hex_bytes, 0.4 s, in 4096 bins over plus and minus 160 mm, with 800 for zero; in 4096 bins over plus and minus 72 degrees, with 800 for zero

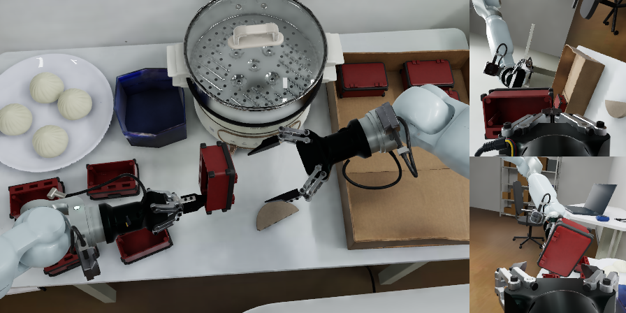R 41 829 313, -93 25 -29, -32 -9 95, 89. L -44 873 289, 94 16 29, -7 95 -30, 3. Camera 1094, 0 92 39, 100 0 0

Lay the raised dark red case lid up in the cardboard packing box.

9F381BA6B7D590280600085B6D58169BA7D69F4FFF
